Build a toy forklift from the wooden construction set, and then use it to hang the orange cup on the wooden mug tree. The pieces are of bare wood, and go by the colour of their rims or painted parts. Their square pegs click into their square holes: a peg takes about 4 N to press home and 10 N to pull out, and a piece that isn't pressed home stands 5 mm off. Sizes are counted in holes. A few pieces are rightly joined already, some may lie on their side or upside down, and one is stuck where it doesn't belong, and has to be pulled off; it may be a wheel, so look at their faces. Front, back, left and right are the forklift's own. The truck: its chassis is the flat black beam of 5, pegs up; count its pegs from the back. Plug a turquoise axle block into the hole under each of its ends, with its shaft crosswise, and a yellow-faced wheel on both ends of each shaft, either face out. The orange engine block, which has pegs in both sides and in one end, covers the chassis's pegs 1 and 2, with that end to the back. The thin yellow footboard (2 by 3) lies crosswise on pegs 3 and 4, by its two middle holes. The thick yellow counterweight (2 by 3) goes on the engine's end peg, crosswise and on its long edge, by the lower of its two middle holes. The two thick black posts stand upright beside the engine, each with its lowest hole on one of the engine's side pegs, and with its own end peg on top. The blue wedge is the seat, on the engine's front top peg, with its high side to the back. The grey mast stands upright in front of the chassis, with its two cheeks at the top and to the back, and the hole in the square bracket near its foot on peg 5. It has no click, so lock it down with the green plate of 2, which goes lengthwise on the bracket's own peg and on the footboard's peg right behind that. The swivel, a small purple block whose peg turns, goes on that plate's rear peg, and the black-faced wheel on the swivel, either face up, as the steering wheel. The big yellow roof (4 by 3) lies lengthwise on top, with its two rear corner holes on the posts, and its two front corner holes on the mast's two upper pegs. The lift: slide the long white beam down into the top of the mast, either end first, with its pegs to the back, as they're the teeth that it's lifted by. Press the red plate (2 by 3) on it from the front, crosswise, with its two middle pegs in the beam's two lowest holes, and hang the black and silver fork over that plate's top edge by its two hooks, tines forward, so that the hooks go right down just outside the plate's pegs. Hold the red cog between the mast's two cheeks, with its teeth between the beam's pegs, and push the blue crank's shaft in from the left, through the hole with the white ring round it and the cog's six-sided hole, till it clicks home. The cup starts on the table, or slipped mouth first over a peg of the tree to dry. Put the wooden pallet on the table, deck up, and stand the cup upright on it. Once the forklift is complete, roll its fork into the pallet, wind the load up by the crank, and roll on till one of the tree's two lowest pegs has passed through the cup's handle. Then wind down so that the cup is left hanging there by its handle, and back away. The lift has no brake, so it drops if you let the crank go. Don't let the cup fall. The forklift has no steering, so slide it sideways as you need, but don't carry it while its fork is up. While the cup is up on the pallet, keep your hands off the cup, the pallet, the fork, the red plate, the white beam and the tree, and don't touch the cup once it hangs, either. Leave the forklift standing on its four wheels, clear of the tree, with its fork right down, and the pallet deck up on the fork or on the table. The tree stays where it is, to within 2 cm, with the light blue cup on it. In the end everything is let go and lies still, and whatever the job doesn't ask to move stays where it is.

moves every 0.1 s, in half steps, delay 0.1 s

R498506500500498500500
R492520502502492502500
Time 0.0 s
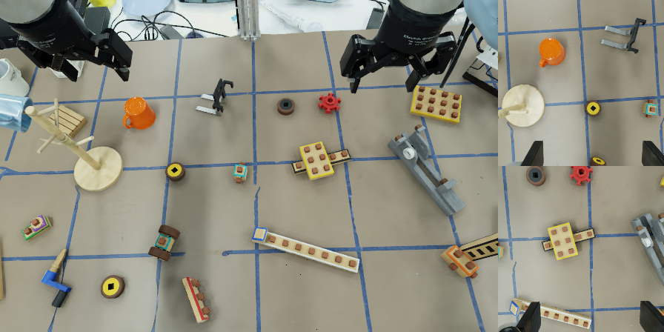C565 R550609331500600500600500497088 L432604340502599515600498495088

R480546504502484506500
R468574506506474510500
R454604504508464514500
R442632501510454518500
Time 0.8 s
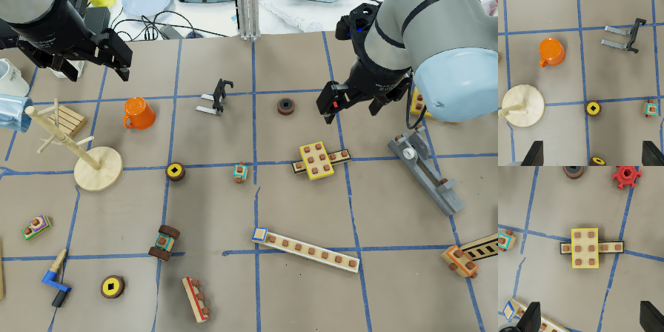C565 R541631331489599505596509525088 L432604340502599515600498495088

R411692419528420526500
R411688399530418526500
R413676379532418524500
R419662363534418524500
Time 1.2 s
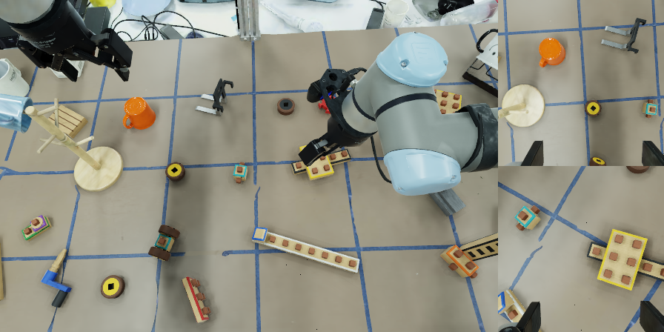C565 R530655323476597510582515556088 L432604340502599515600498495088

R424644351536422522500
R430624347536426520500
R438602347536432518500
R447582355534440516500
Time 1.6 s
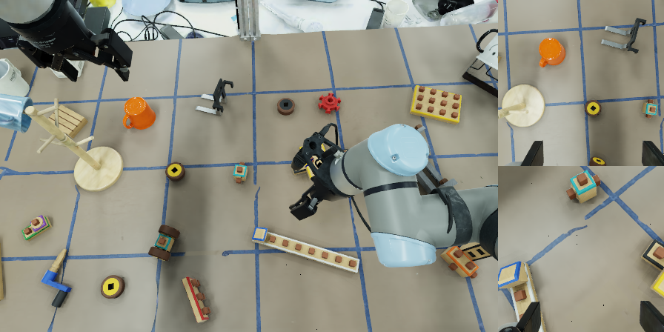C565 R521673306464592513558511581088 L432604340502599515600498495088

R457562368530448514500
R467546390524458512500
R477530418518470508500
R485518446512480506500
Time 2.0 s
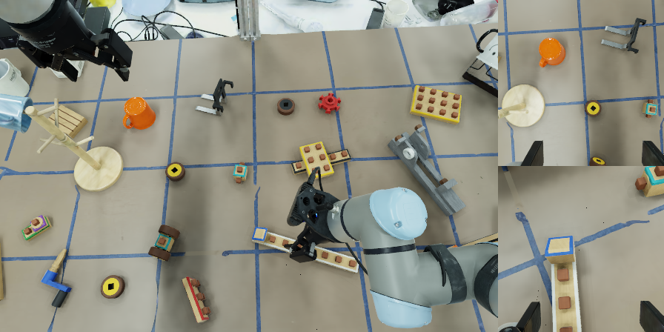C565 R515682290455588515538503593088 L432604340502599515600498495088

R492508470506490502500
R496504484504494502500
R498500492
hold
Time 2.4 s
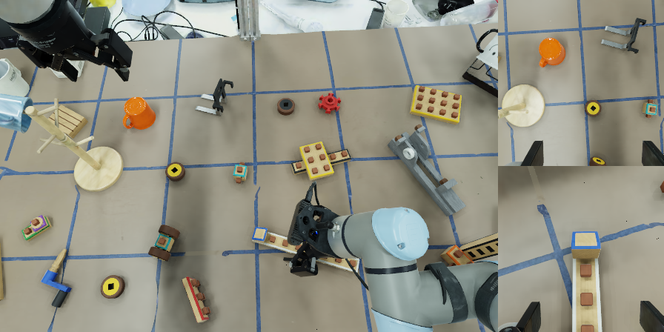C565 R514684285453587516532500595088 L432604340502599515600498495088

hold
hold
hold
hold
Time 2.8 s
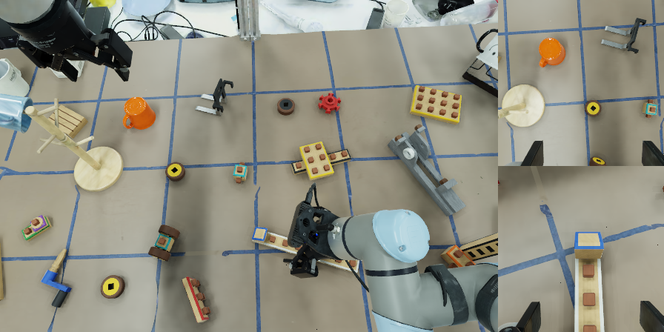C565 R514684285452586516531500595088 L432604340502599515600498495088

hold
R496508502500500500462
R492514504500500500462
R488522504500500500462
R486526504
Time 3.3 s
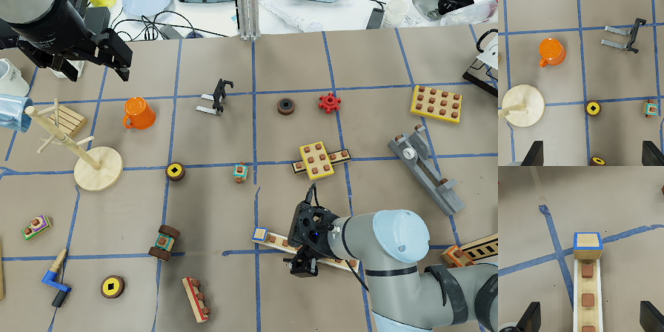C565 R514684285452586516531500595084 L432604340502599515600498495088

R486526504498500498470
R488524504498500498485
R488522504
R490520504
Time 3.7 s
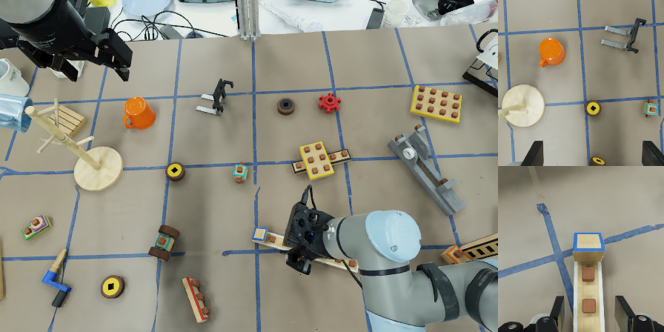C565 R512687285452586516531500595050 L432604340502599515600498495088

R490518504
R492516502
R492516502
R492514502
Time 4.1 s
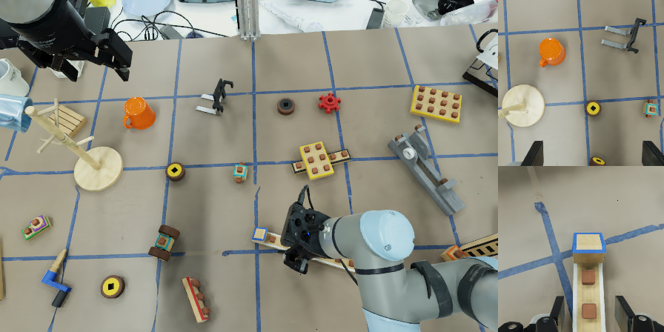C565 R511689286453587516531500595050 L432604340502599515600498495088

R492514502
R494512502
R494512502
R494510502
